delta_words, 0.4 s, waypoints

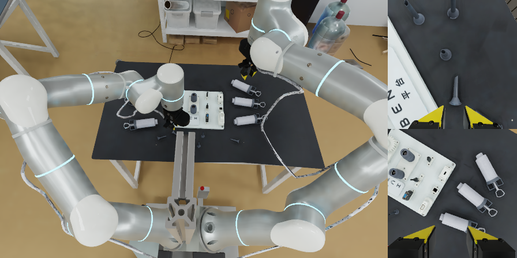R 261 728 694, -1 100 1, 88 0 47, 33. L -76 955 560, 0 100 0, -54 0 -84, 21. Camera 1034, 2 87 49, 100 -3 0

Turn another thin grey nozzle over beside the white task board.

R right 0 open 1 L right 8 down 61 near 8 tipnear 1 cw 1 close 1
